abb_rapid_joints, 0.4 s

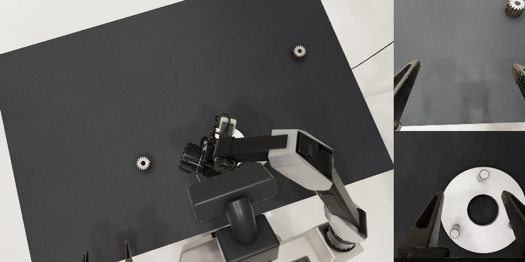R joints 55 116 -94 47 -61 82, 343 -82 81, 54 -32 -78, -51 -86 -1, 64. L joints -1 1 -1 2 -2 2, 140 319 135, 87 -4 -50, -7 -100 -3, 97. Camera 228 36 930, 18 -6 -98, -31 -95 0
T_ROB_R: MoveAbsJ [55.4,116.4,-93.6,46.7,-61.0,82.0], vmax, fine, tool0;
T_ROB_R: g_MoveTo 63.9;
T_ROB_L: MoveAbsJ [-0.5,1.1,-0.9,2.0,-1.9,1.5], vmax, fine, tool0;
T_ROB_L: g_MoveTo 97.0;

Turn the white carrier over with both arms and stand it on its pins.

T_ROB_R: MoveAbsJ [57.2,122.3,-101.3,54.0,-63.1,88.0], vmax, fine, tool0;
T_ROB_R: g_MoveTo 63.5;
